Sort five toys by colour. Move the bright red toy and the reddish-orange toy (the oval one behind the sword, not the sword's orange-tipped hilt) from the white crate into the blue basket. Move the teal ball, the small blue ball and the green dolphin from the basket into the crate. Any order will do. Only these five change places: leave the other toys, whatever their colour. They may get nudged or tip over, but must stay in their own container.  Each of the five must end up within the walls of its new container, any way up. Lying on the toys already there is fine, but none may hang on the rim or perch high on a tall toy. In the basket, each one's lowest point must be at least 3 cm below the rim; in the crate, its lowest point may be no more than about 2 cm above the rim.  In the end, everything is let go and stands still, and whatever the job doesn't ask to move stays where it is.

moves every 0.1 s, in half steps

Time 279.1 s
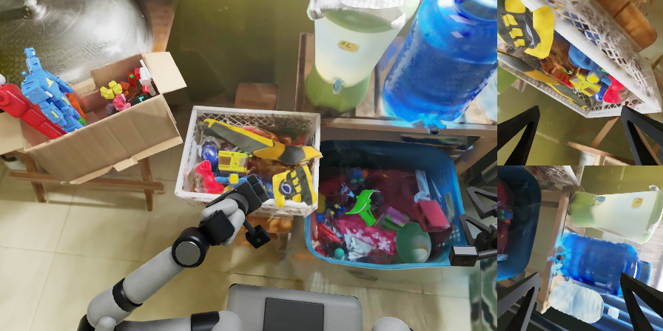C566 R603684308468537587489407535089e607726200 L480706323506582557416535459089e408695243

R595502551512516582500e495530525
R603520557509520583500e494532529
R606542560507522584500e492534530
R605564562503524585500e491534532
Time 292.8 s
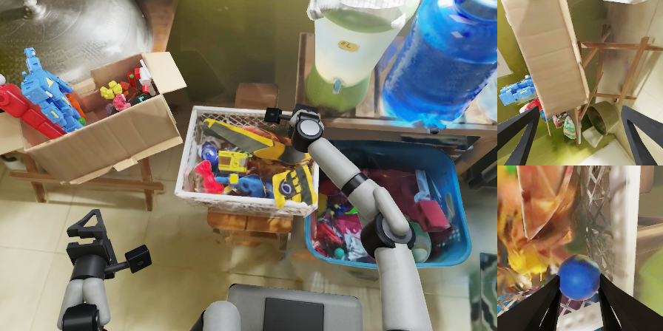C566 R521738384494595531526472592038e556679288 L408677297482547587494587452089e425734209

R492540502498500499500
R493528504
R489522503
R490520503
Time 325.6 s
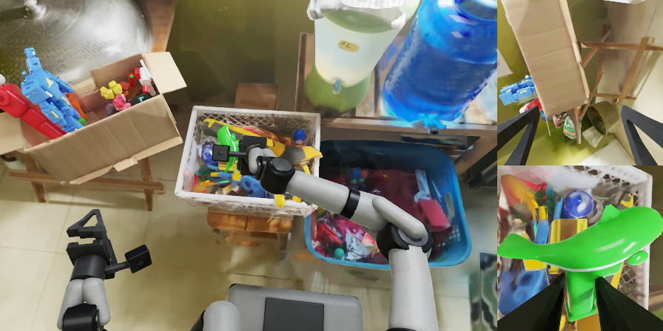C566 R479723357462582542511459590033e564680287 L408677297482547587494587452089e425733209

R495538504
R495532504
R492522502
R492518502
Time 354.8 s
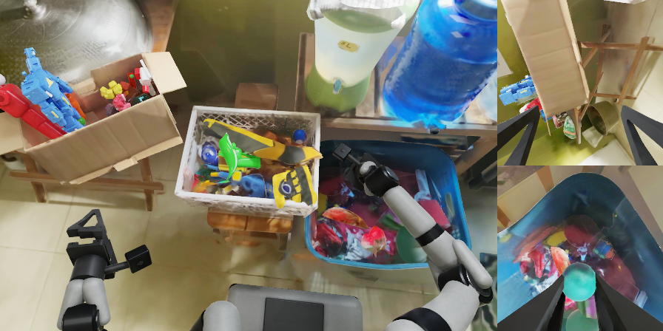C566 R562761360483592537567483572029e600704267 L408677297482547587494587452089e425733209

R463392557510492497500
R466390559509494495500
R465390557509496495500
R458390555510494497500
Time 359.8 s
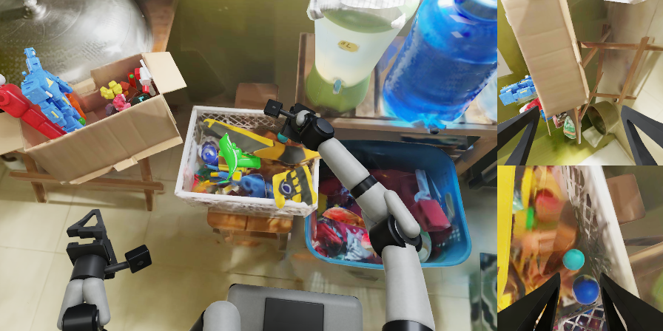C566 R513732385468588535542480589045e563685288 L408677297482547587494587452089e425733209

R527406477498500499513
R528412475498502499510
R523438478498502499509
R514462483498500499505
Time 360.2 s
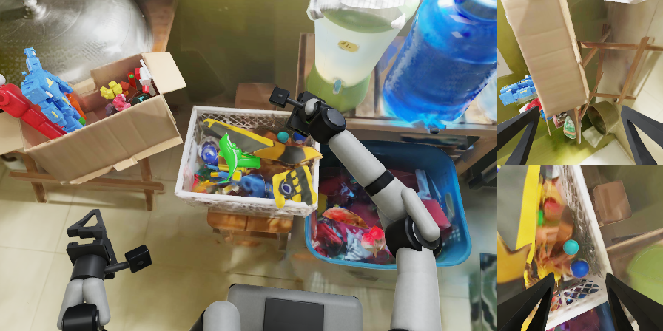C566 R517715381468588536542478588057e568676286 L408677297482547587494587452089e425733209

R507488489
R504502493
R504508493
R504510493
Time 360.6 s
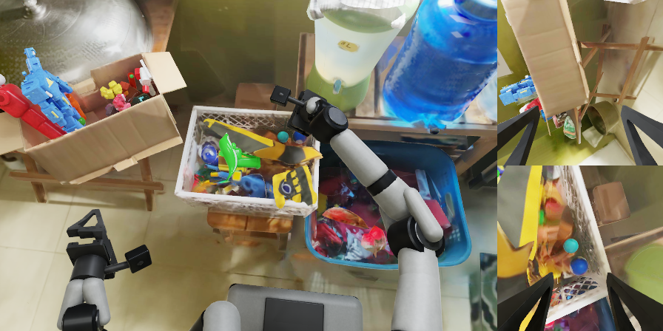C566 R517714381468588536542479588059e568675286 L408677297482547587494587452089e425733209

R502508493
R501504498
R501504498
hold
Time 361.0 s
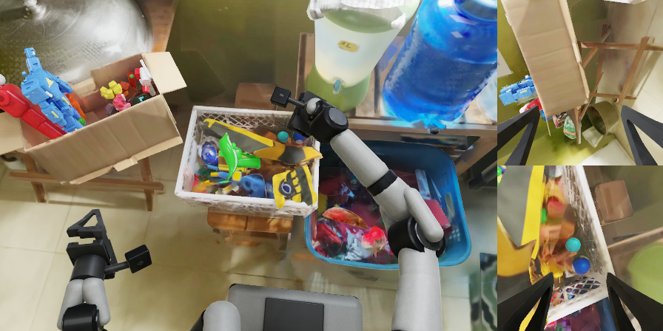C566 R517715380468588535541480589059e568675286 L408677297482547587494587452089e425733209

hold
hold
hold
hold
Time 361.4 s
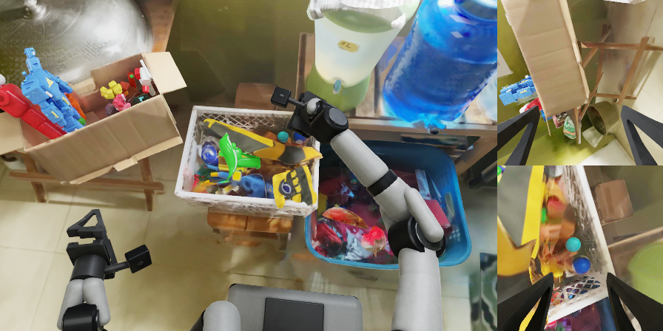C566 R517715380468588535541480589059e568675286 L408677297482547587494587452089e425733209

hold
hold
hold
hold
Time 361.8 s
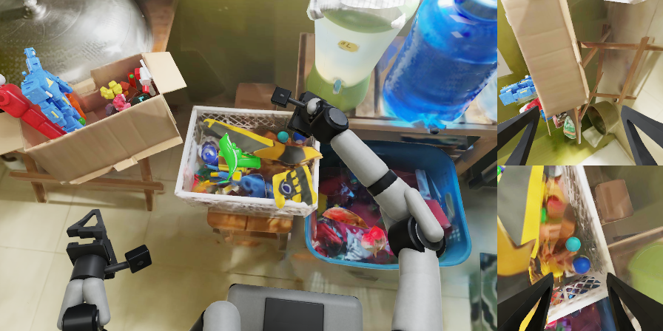C566 R517715380468588535542480589059e568675286 L408677297482547587494587452089e425733209

hold
hold
hold
hold
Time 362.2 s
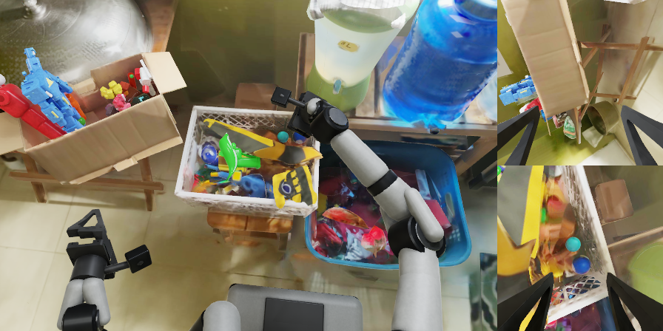C566 R517715380468588535542480589059e568675286 L408677297482547587494587452089e425733209

done
